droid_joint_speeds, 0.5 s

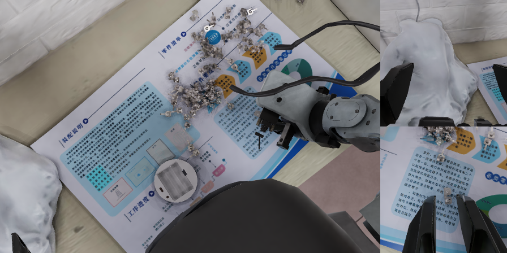R joints 14 -41 -6 -52 38 67 8, 167 -172 37, 50 26 -82, 45 -89 -1, 19. L joints 54 60 36 -49 -65 2 3, 220 225 173, 93 -20 -32, -21 -98 0, 82. Camera 115 13 717, 15 -12 -98, -60 -80 0

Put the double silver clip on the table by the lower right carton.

[0.02, -0.01, 0.08, 0.07, -0.06, -0.11, 0.01, 0.78, 0.00, 0.00, 0.00, 0.00, 0.00, 0.00, 0.00, 0.00]
